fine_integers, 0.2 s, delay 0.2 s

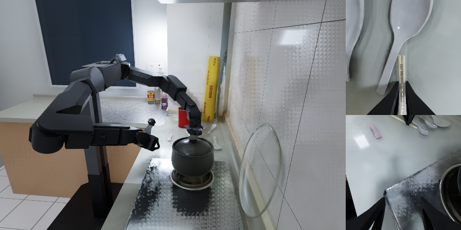R 318 -228 117, 37 67 -65, 88 -48 0, 49. L 509 66 13, 2 1 -100, -93 -37 -2, 9. Camera 516 -1138 614, -11 93 -34, 99 11 0
31799,-22819,11673,-21671,-12875,-10061,4949,50857,6603,1255,-25821,17561,-228,886

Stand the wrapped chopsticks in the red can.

31799,-22821,11673,-21674,-12877,-10058,5006,50357,6545,1002,-25898,17641,-167,698
